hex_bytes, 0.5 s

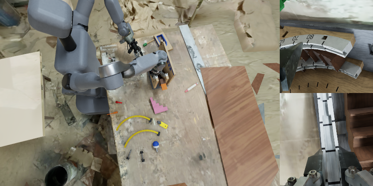R 124 983 412, -1 100 0, 97 1 24, 18. L 29 1022 606, 51 71 -49, 18 46 87, 81. Camera 1088, 1 96 26, 100 -1 0

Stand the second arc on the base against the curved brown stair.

80088C801800800800FFF800800800800800800184
